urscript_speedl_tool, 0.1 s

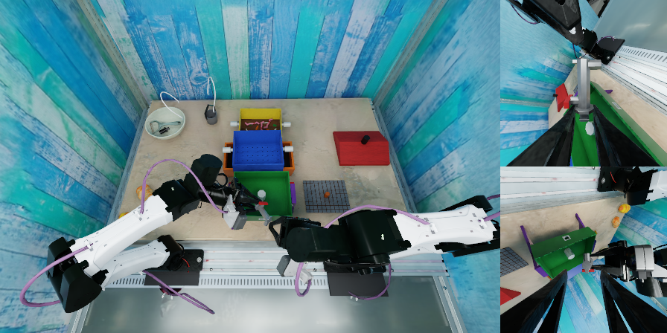R 60 585 155, -54 73 41, -82 -57 -7, 42. L 4 630 231, 90 42 -10, -40 72 -56, 24. Camera 852, -2 87 49, 100 2 0

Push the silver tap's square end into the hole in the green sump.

speedl(in_tool([0.000, 0.000, 0.000, 0.00, 0.00, 0.00]), a=5) # right
rq_move(138) # right
speedl(in_tool([0.024, -0.005, 0.019, -0.10, 0.12, 0.19]), a=5) # left
rq_move(255) # left
